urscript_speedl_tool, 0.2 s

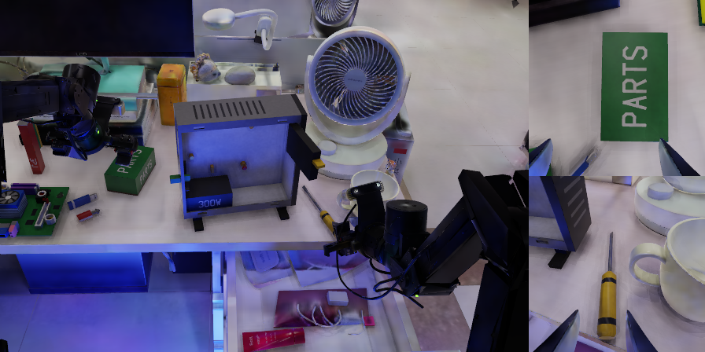R 188 650 654, -37 43 83, 91 1 40, 34. L -290 614 776, 7 88 47, 99 1 -15, 82. Camera 699, 3 64 77, 100 -5 0

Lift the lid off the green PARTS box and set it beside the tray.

speedl(in_tool([0.000, 0.000, 0.000, 0.00, 0.00, 0.00]), a=5) # right
rq_move(155) # right
speedl(in_tool([0.030, 0.041, 0.010, -0.02, 0.03, 0.04]), a=5) # left
rq_move(13) # left
